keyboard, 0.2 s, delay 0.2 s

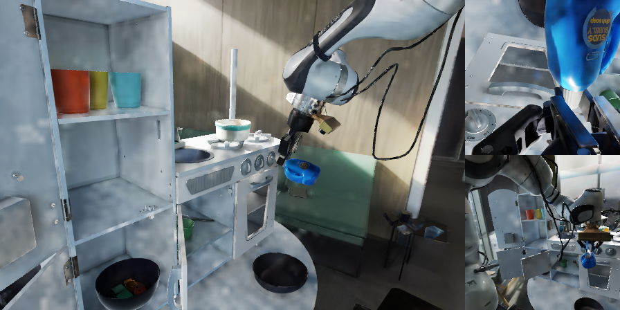R 167 237 821, -28 95 14, -51 -3 -86, 23. Camera 677, 1 26 96, 100 -4 0

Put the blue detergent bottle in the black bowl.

> a1 f25 w1 k1 x23
